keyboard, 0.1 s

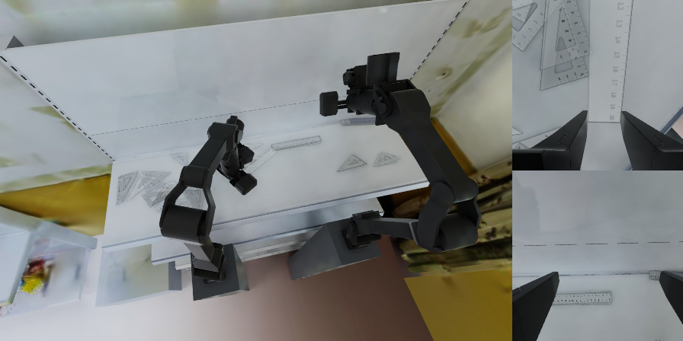R 256 475 511, -15 63 76, 98 0 18, 86. L -79 680 337, 1 100 -4, 69 -4 -73, 25. Camera 754, 0 87 48, 100 0 0

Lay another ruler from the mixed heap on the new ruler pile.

L> d18 f1 w21 i2 e3 j2 x5
